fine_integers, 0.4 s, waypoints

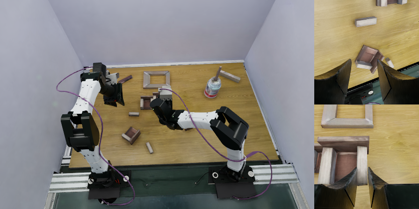R 380 5 123, 94 -5 -34, -4 -100 4, 16. L 356 250 159, 25 -35 -90, -12 -94 33, 44. Camera -171 49 970, 53 0 -85, -4 -100 -2
37965,530,12299,25222,-164,17745,1623,35580,25003,15935,27642,-1087,3770,4380

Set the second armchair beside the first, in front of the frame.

40052,-2185,10739,25325,-78,18334,1090,36429,24415,14389,26391,-7200,5007,4402
